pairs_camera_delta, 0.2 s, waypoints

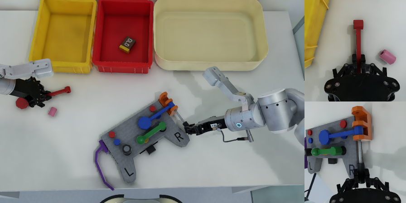R 110 75 837, -63 21 74, 70 -26 67, 13. L -320 -18 901, 43 20 88, 30 89 -35, 7. Camera 857, 3 -37 -93

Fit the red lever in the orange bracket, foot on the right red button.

R: position x=+0 y=+0 z=+0 grip=-13 | L: position x=+1 y=-8 z=-19 grip=-7
